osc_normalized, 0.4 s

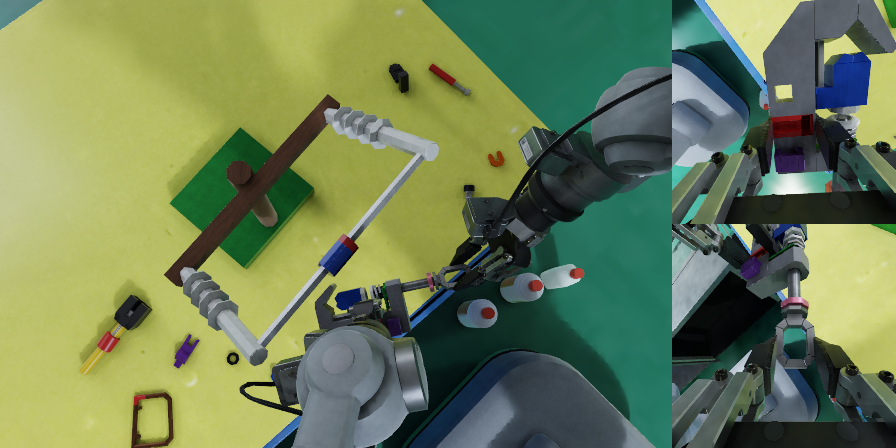R 398 -74 264, -2 61 -79, 72 -54 -44, 34. L 419 47 231, 0 -25 -97, 87 -48 12, 34. Camera 463 91 957, 14 -13 -98, -67 -74 0

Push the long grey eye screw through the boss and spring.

[0.035, 0.058, -0.019, 0.005, 0.000, -0.001, 1.00, 0.000, 0.000, 0.000, 0.000, 0.000, 0.000, 0.99]
